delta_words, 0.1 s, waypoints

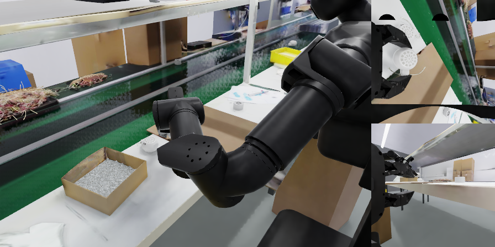R 435 610 1013, -100 6 -4, 6 100 0, 44. L -31 541 875, -12 71 70, 98 0 17, 83. Camera 610, 0 49 87, 100 0 0

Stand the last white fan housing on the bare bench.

R left 21 up 1 near 8 tipright 1 close 1 L left 3 down 8 near 60 tipnear 1 ccw 3 close 31
